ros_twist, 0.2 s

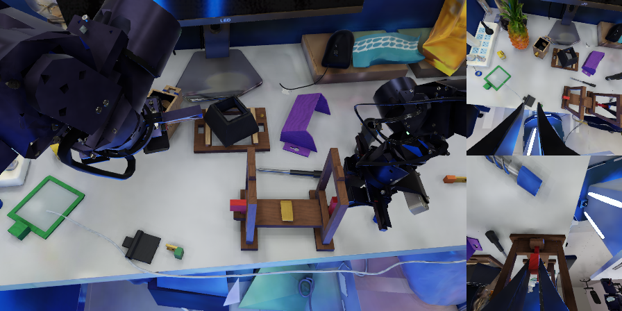R 327 -267 73, 9 35 -93, -97 25 0, 12. L 385 36 263, 57 -2 -82, -3 -100 1, 21. Camera 71 -12 607, 59 -15 -80, -25 -97 0

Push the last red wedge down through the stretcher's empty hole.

right_twist: {linear: {x: 0.001, y: 0.000, z: -0.016}, angular: {x: 0.02, y: 0.00, z: -0.01}}
right_gripper: {position: 0.000}
left_twist: {linear: {x: 0.000, y: 0.002, z: 0.000}, angular: {x: 0.00, y: 0.00, z: 0.00}}
left_gripper: {position: 0.021}
